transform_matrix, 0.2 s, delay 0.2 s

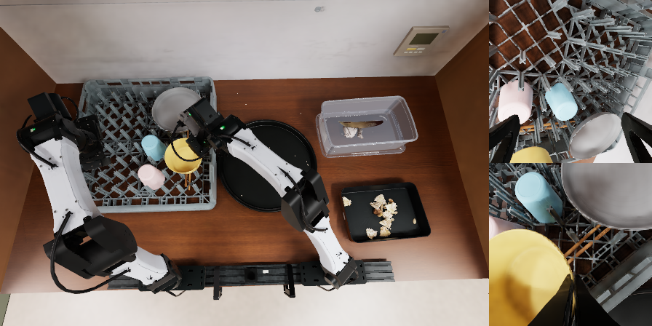R 405 175 154, 25 52 -82, 75 -63 -17, 4. L 367 429 233, 36 9 -93, 90 25 37, 92. Camera 34 29 919, 36 -1 -93, -3 -100 0
right matrix: 0.608 0.753 0.251 0.405 0.572 -0.635 0.520 0.175 0.551 -0.172 -0.817 0.154; gripper: 0.004
left matrix: -0.264 0.895 0.359 0.367 0.964 0.250 0.088 0.429 -0.011 0.370 -0.929 0.233; gripper: 0.092

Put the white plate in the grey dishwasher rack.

right matrix: 0.619 0.746 0.247 0.406 0.571 -0.643 0.511 0.174 0.540 -0.175 -0.823 0.146; gripper: 0.038
left matrix: -0.264 0.895 0.359 0.368 0.964 0.250 0.088 0.429 -0.011 0.370 -0.929 0.233
